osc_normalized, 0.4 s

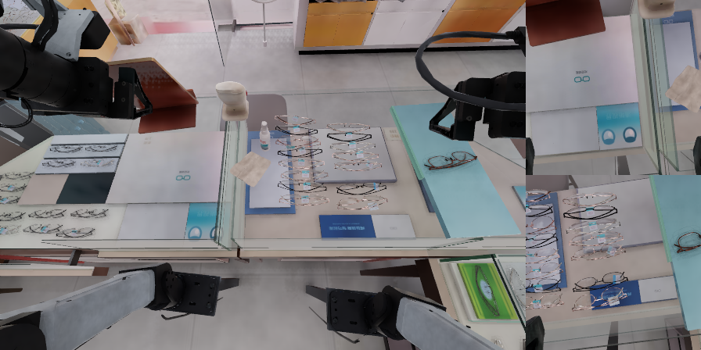R 270 -269 522, 48 1 -88, 0 -100 -1, 98. L 278 272 522, 47 1 -88, 1 -100 -1, 98. Camera 52 0 767, 43 8 -90, 9 -99 -4

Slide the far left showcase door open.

[0.044, -0.082, -0.078, 0.036, 0.057, -0.134, -0.86, -0.082, 0.146, -0.080, -0.030, 0.033, 0.138, -0.78]
